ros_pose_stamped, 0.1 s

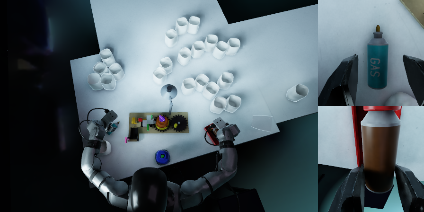R 269 -356 77, 2 0 -100, 46 -89 1, 34. L 344 245 65, 26 -25 -93, -69 -72 0, 52. Camera 77 -22 1150, 33 0 -94, -1 -100 0
right_pose: {position: {x: 0.2686, y: -0.3556, z: 0.0775}, orientation: {x: 0.971, y: 0.238, z: 0.010, w: 0.003}}
right_gripper: {position: 0.0337}
left_pose: {position: {x: 0.3444, y: 0.2452, z: 0.0651}, orientation: {x: 0.912, y: -0.368, z: 0.169, w: 0.069}}
left_gripper: {position: 0.0524}

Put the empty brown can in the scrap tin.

right_pose: {position: {x: 0.2689, y: -0.3552, z: 0.0702}, orientation: {x: 0.972, y: 0.236, z: 0.010, w: 0.002}}
right_gripper: {position: 0.0000}
left_pose: {position: {x: 0.3442, y: 0.2452, z: 0.0649}, orientation: {x: 0.912, y: -0.367, z: 0.169, w: 0.068}}
left_gripper: {position: 0.0521}
